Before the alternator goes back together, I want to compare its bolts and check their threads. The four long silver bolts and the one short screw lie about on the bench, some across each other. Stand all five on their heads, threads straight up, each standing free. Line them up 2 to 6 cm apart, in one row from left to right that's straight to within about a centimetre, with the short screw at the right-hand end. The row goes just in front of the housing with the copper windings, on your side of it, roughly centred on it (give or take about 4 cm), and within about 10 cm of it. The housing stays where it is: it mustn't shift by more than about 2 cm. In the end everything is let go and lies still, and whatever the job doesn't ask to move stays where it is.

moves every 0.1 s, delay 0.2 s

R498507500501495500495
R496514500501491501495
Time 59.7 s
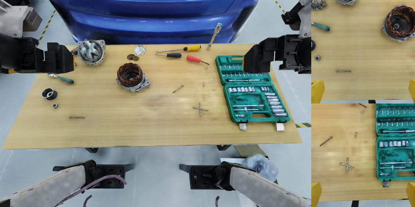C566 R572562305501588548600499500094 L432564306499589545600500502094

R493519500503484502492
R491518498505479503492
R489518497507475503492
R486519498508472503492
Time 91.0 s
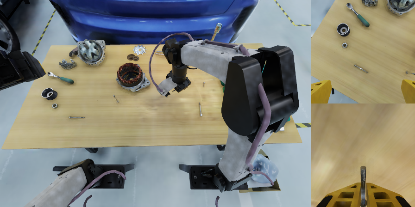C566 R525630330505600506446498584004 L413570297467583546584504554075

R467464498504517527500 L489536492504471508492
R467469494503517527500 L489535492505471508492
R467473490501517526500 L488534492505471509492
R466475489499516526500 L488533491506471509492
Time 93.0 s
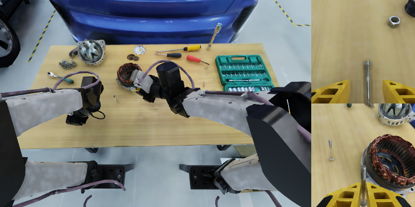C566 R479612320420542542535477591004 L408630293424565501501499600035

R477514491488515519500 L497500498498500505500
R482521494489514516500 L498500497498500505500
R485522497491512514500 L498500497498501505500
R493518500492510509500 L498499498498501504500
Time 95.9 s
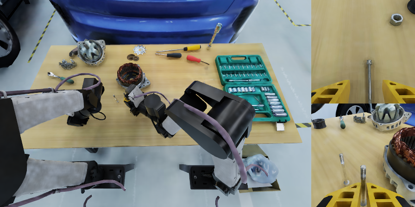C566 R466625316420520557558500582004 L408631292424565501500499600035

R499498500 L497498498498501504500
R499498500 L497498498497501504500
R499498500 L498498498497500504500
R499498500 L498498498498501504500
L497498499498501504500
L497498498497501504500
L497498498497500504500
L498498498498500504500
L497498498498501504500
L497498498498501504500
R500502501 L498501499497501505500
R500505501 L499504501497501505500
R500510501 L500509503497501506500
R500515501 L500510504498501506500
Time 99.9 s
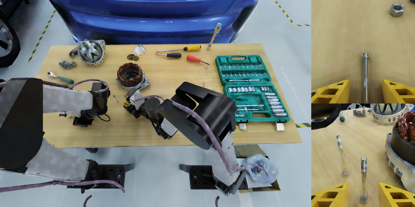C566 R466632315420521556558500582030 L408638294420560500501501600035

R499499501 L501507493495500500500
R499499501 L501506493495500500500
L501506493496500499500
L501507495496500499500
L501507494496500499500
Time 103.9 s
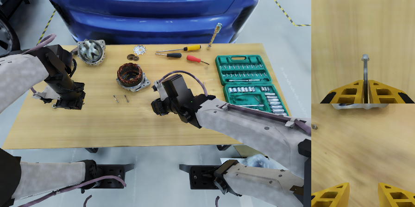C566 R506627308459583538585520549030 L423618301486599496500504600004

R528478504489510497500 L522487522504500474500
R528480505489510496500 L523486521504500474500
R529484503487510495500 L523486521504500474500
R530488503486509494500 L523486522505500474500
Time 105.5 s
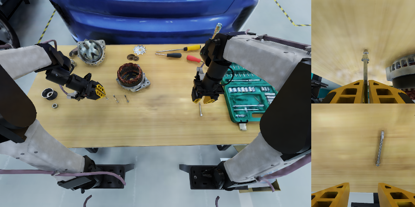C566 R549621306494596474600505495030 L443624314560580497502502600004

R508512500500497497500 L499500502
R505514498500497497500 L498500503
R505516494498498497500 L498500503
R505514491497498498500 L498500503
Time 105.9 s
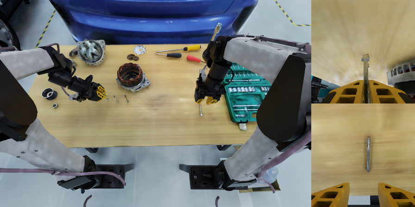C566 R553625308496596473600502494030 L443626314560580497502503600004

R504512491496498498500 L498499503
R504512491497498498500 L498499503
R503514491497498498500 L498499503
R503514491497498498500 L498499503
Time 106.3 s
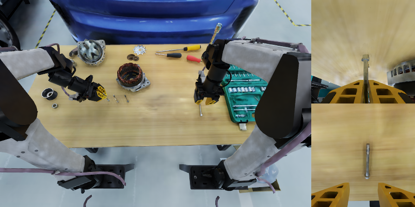C566 R553628308496596473600502494030 L443626314560580497502503600004

R504512491497498498500 L498499503
R504508491497498498500 L498499503
R504506490497498498500 L499499502
R503505491497498498500 L499499502
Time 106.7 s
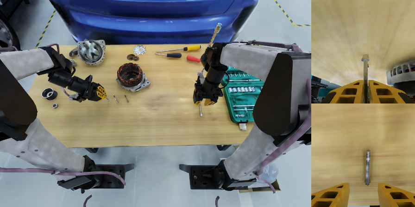C566 R553631308496596472600502494030 L443626314561579497501502600004

R503505491497498498500 L500499502
R504505491497498498500
R504505491498498498500
R503505491498498498500
R503505491497498498500
R503504492498498498500
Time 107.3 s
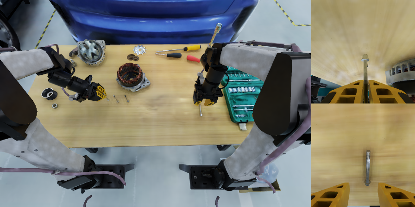C566 R553631308496596472600502494030 L443626315562579498501502600004

R503504492498498498500
R504504492498498498500
R504504492498498498500
R503504492498498498500
R503504492498498498500
R504504492498498498500
R503504492498498498500
R503504492498498498500
R504504492498498498500
R503504492498498498500
R503504492498498498500
R503504492498498498500
R504504492498498498500
R503504492498498498500
R503502493498499498500
R503502494
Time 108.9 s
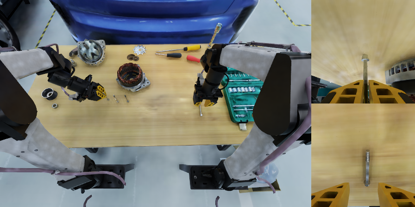C566 R553631307497596471600502494030 L443626315562579498501501600004

R502502494
R503505495 L500503500
R503509495 L500506500
R503513495 L500509499
R504516494498500498500 L501512498
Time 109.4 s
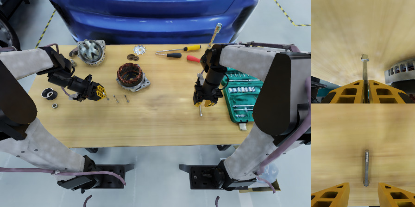C566 R553632307497596472600502495030 L443626315561579499501501600004

R504516493497500498500 L501513496
R504515493497500498500 L502514494
R503513493498500498500 L503514491496500498500
R503511493 L504515488495500498500
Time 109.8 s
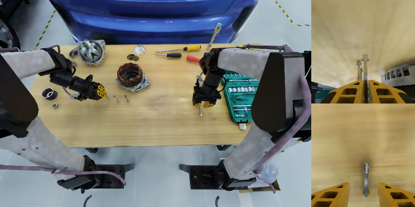C566 R554636307497596472600501494030 L442629317561579501501498600004

R503509492497500498500 L505515486494500497500
R503509492496500498500 L505514486494500497500
R503509491496500498500 L505514486494500498500
R503509491496500498500 L505514486494500498500
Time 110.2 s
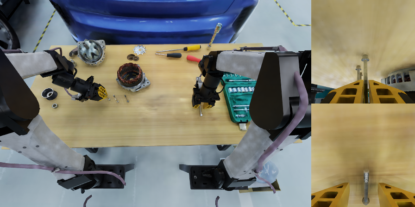C566 R554639307497596471600501494030 L442631317562579501500499600004

R503510491496500498500 L504510488495501499500
R503512490495500498500 L503505489496501500500
R503513489495500498500 L504506489496501500528
R503514488494500498500 L504506489496501500528
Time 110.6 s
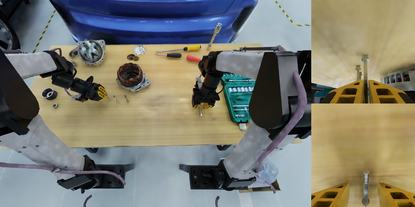C566 R554639307497596471600501494030 L442631317562578501500499600004

R503516487493500498500 L503506489496501500516
R503517486493500498500 L503506489496501500500
R503517486493500498495 L503506490496501500500
R503517486493500498495 L503506490496501500500
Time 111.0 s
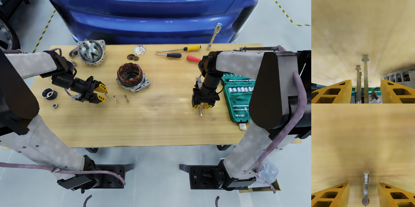C566 R554639307497596471600501494030 L442631317562578501500499600031

R503517486493500499492 L503506490496501500500
R503517486493500499492 L503506490497501500500
R502517486493500499492 L503505490497501500500
R502517486493500498492 L503505491497501500500
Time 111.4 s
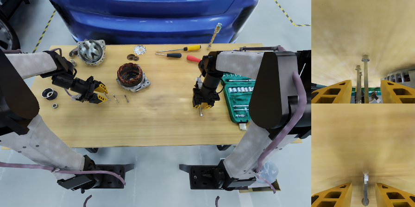C566 R554639307498596471600501494023 L442631317562578501500499600031

R502517486493500499492 L502504492
R502517486493500499493 L502504493
R502517486493499499494 L502504493
R502516486493500499495 L502504493
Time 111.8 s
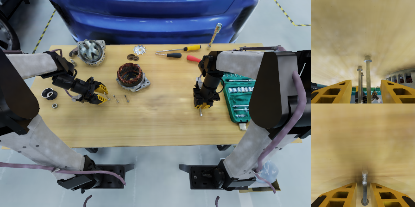C566 R554639307498596471600501494010 L442632317562578500500500600031

R502516486493500499495 L502504493
R502516486493500498500 L502504493
R502516486494500498500 L501503494
R502516486494500499500 L500502496
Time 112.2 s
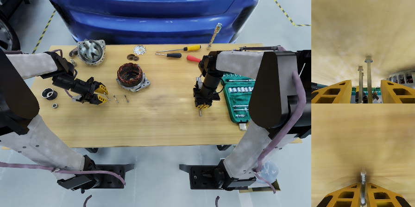C566 R554639307498596471600501494003 L443632316563578500500501600031

R502516486493499499506 L500502498
R501504490496500499500 L500501498
R500492494499500500500 L499501498
R500482495 L497498498
R500474496 L494495499
R495465503507499501500 L489489499500499501500
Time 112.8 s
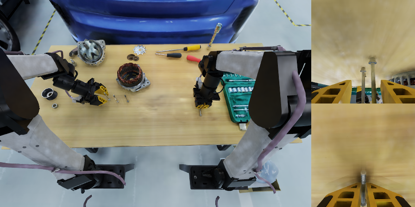C566 R554638305498595469600500494004 L443632315563578499500502600031

R491458511515497502500 L483482501501496501500
R482457512521495504500 L474476504502494502500
R474461510523493506500 L470470506503494502500
R465470504522491508500 L468469505505494503500
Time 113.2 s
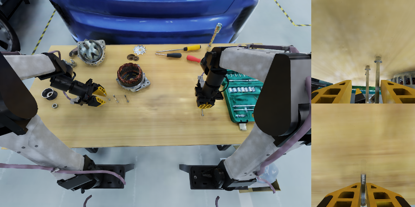C566 R554631305498596473600501495004 L441631313564577497497505600031

R462477499520490508500 L467471503506495503500
R461481498520490508500 L471475501505495504500
R461482498520491508500 L473478502506495504500
R461483497520491509500 L482482503506497504500
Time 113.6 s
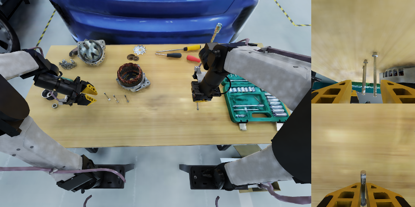C566 R545623309493600498600507504004 L432625313565576501489507599031

R461484496519492509500 L489483503505499504500
R461485495519493508500 L493483504505500504500
R461486495519493508500 L494483504505500504500
R462487495519493508500 L494484505505500503500
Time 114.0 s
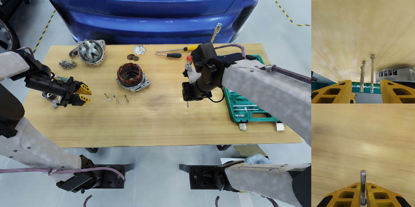C566 R532619312483596524597513520004 L428624312564577504485507599031

R464488496519493508500 L494484505505500503500
R465490496519494507500 L495483505505500503500
R466491495519494507500 L495484504505500503500
R467491495519494506500 L495484504505500503500
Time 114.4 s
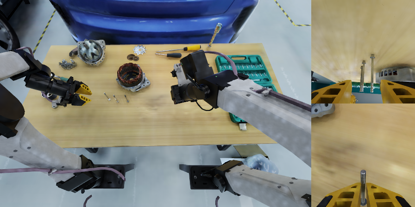C566 R518616313470585543593516533004 L428624312564577504486507599031

R468491496519495506500 L495484504505500503500
R469492496519495506500 L495484504505500503500
R470493496519495506500 L495484504505500503500
R470494496519495505500 L495486504505500503500
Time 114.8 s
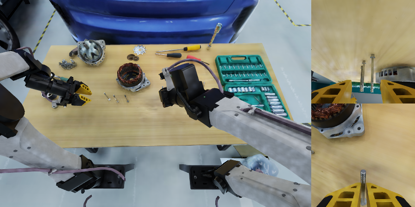C566 R507614315460572557589515544004 L428624312564577504486507599031

R470498496519494504500 L496491503504500503500
R470505496517494502500 L498496501
R471511495517494501500
R471512495517494501500
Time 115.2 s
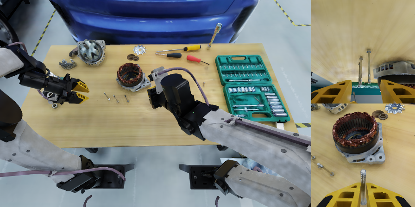C566 R495609316448550569583513554004 L427620313562578508485502599031

R471514495516494500500
R475522495513495498500
R478526495510496497500
R487523494506498496500
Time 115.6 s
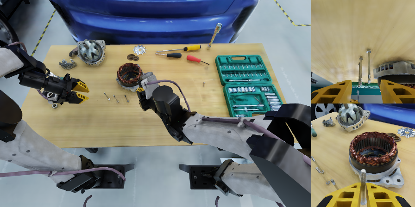C566 R483610317440529574579507561004 L427620313562578508485502599031

R494522493503499496500
R497516494
R498518494
R499518493
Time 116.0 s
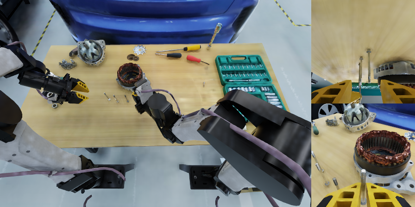C566 R479617318438524575577501564004 L426620313562578508486502599031

R499513493
R499511493
R499511493
R499512493
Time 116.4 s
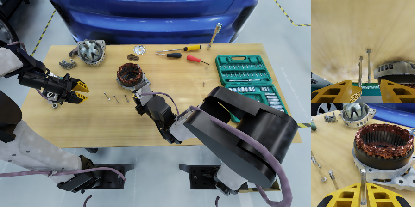C566 R479621318438525575577501564004 L426620313562578508486502599031

R500512492
R500510492
R499507493
R499505493
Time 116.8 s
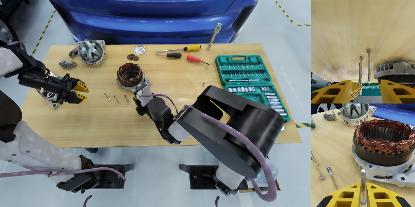C566 R479623318438525575577500564004 L426620313562578508486502599031

R499503493
R499502493
R499502493
R499502493
R499502493
R499502493
R499502495
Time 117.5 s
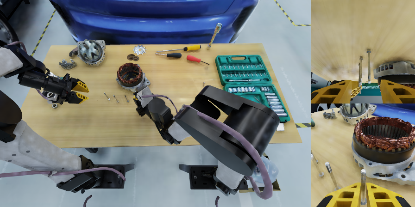C566 R479624317438525575577500564004 L426620313562578508486502599031

R500501497
hold
hold
hold
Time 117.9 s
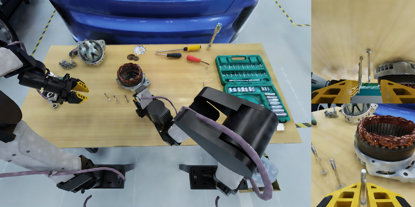C566 R479625316438525574577500564004 L426620313561579508486502599031

hold
R500503500
R500505501
R500509502
R500511502
R500510503
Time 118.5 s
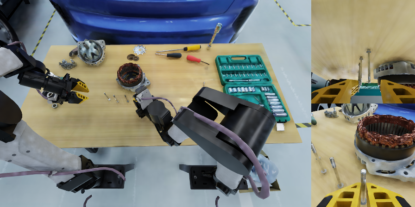C566 R479626316438525575577499564004 L426620313561579508486502599031

R499509503
R499508503499500500500
R500512502
R501515502497500498500
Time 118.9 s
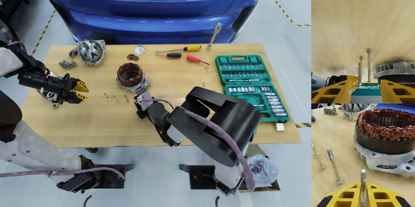C566 R479628316438524575577499564004 L426620313561579508486502599031

R501519501496500496500
R502519501495500496500
R502519501495500496500
R501513501496499497500
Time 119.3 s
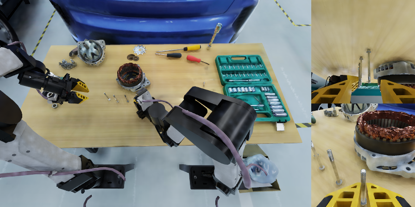C566 R479628316438523575577500564004 L426620313561579508486502599031

R500508502497499498500
R500508501497499498528
R500508501497499498528
R499504502498500499515
R499501502
R499500503
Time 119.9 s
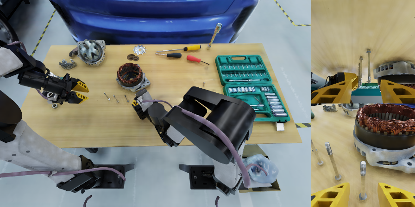C566 R479631316439526574577499564030 L426620313561579508486502599031

R499499503
R501497501
R503495498
R509490494498504501500
R514484491497508501500
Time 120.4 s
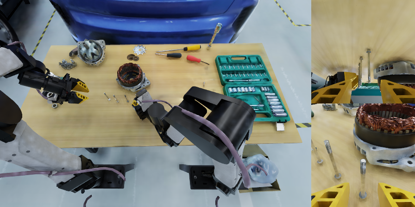C566 R479631315439528574577499564030 L426620313561579508486502599031

R523473496498514503500
R532466504499518505500
R528473508499515505500
R531478513499514505500
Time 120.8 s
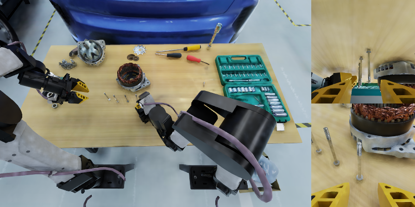C566 R485631312445534577581498559030 L426620313561579508486502599031

R537482517498514504500
R545482520498516504500
R533481517500512505500
R532483516499511505500
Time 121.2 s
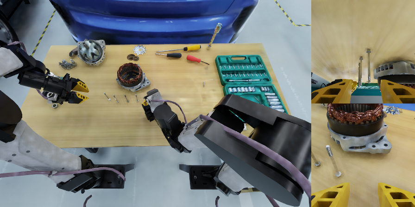C566 R496627314458537583589498546030 L426620313561579508486502599031

R536486517498512504500
R543484520498513504500
R530483515500510505500
R530484514500509505500
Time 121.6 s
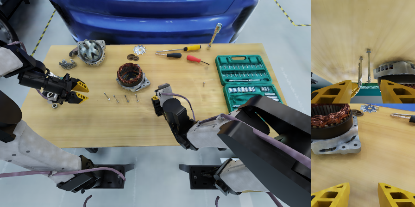C566 R506625318467539586593498537030 L426620313561579508486502599031

R533486514499510504500
R542486517498512504500
R529485513500508505500
R528484514500508505500
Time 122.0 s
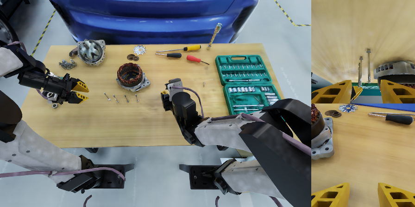C566 R517623323478542588597498525030 L426620313561579508486502599031

R531485516499509505500
R538482520500511505500
R526478519503508506500
R524474522504508505500
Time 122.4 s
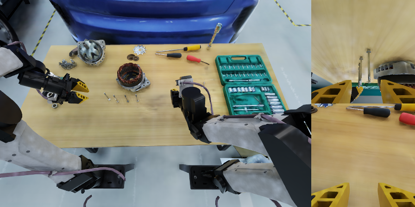C566 R529625325488547588599497515030 L426620313561579508486502599031

R528475523503509505500
R537474526503511504500
R527474522505508505500
R527476522505508504500
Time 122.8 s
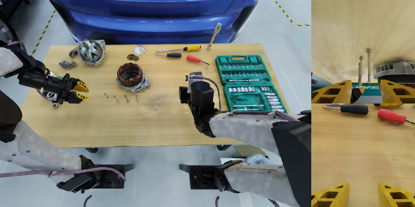C566 R539624329498550587600497504030 L426620313561579508486502599031

R531479523504508503500
R539480526503511503500
R528483521502508503500
R525495518501507502500
